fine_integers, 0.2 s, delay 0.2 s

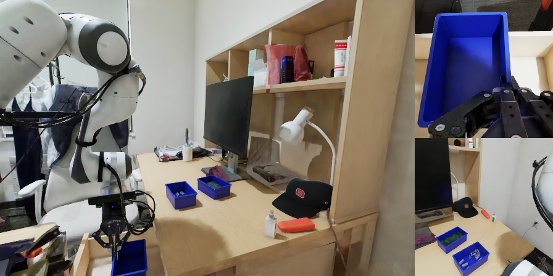R 293 64 -82, -15 -66 -74, -96 27 -4, 4. Camera 191 -551 390, 58 80 -16, 81 -59 2
29306,6401,-8226,15000,-20053,6306,390

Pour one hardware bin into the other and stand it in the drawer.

29170,6328,-12102,15220,-19937,6377,0
